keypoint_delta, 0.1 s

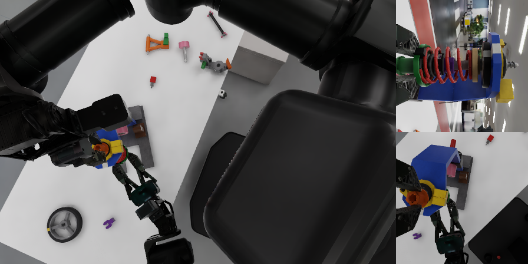R -233 575 63, 0 100 1, 38 1 -92, 22. L -245 770 61, -60 2 80, 80 0 60, 26. Camera 958, 0 98 18, 100 0 0

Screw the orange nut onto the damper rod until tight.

R498502501509499479492499520 L498498501479500484520501514
